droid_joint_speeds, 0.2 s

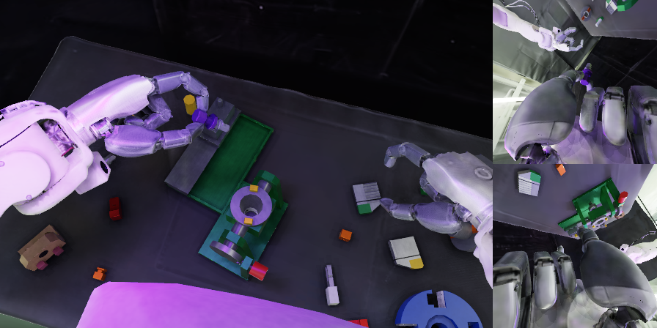R joints 77 -73 5 111 -89 4 -7, 455 -160 202, 12 53 -84, -99 -2 -16, 50, tips -50 -63 202, -46 -122 202, -21 -75 99, -2 -79 92, 15 -87 82. L joints 32 -72 54 118 -66 -2 -4, 440 127 312, 15 -88 -45, 99 14 7, 15, tips -42 85 194, -42 109 196, -20 75 102, 0 77 96, 19 83 84. Camera 187 3 796, 38 9 -92, 24 -97 0

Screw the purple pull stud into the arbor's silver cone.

[0.01, -0.06, -0.03, -0.04, -0.13, 0.05, 0.05, 0.46, 0.000, 0.000, 0.000, 0.000, 0.000, 0.000, 0.000, 0.000, 0.000, 0.000, 0.000, 0.000, 0.000, 0.000, 0.000, 0.34, 0.08, -0.21, 0.03, 0.03, 0.07, -0.19, 1.00, 0.000, 0.000, 0.000, 0.000, 0.000, 0.000, 0.000, 0.000, 0.000, 0.000, 0.000, 0.000, 0.000, 0.000, 0.000]
